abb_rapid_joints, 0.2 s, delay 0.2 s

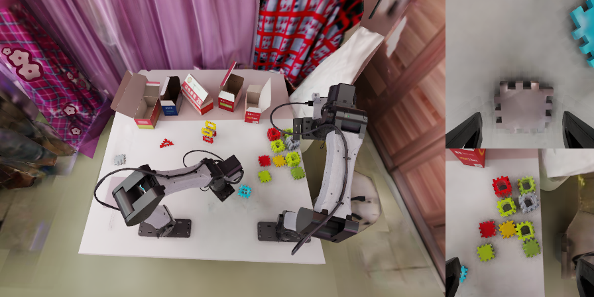R joints -12 78 98 -84 -5 -11, 278 -272 294, 44 1 -90, 2 -100 0, 98. L joints -54 86 46 -41 -1 -7, 158 19 27, 11 -11 -99, -73 -68 0, 69. Camera -140 3 944, 47 1 -88, 4 -100 0
T_ROB_R: MoveAbsJ [-11.8,78.0,97.6,-83.8,-5.3,-11.4], vmax, fine, tool0;
T_ROB_R: g_MoveTo 98.2;
T_ROB_L: MoveAbsJ [-54.0,85.6,45.7,-41.3,-1.1,-6.7], vmax, fine, tool0;
T_ROB_L: g_MoveTo 69.1;

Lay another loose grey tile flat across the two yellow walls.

T_ROB_L: MoveAbsJ [-54.4,87.1,43.9,-37.0,-1.0,-7.0], vmax, fine, tool0;
T_ROB_L: g_MoveTo 69.6;
